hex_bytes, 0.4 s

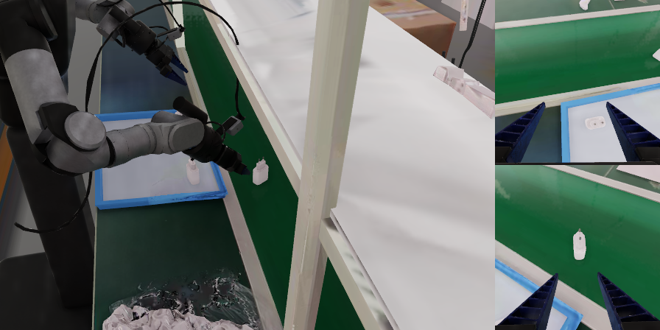R -13 765 1069, 53 67 52, 70 0 -71, 62. L -204 667 1455, 74 67 5, 6 0 -100, 99. Camera 843, 1 58 82, 100 -1 0

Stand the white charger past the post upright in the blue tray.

80282F81F82C8037E36B180080080080080080009A
